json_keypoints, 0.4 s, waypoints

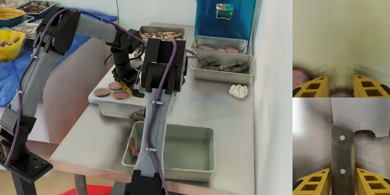R 379 22 26, -18 45 -87, 94 33 -3, 28. L 487 184 35, 26 -4 -96, -17 -99 0, 26. Camera -421 -526 687, 70 49 -52, 57 -82 0
{"right": {"points": [400.3, -33.0, 131.1, 355.9, 13.7, 27.0, 401.2, 29.4, 25.8]}, "left": {"points": [456.0, 189.3, 150.6, 483.5, 161.6, 34.8, 491.1, 207.3, 35.0]}}

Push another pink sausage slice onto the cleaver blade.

{"right": {"points": [399.6, -33.5, 131.0, 368.6, 17.5, 26.4, 387.5, 23.9, 25.8]}, "left": {"points": [426.4, 192.6, 152.5, 456.1, 167.2, 36.9, 461.2, 211.5, 37.1]}}
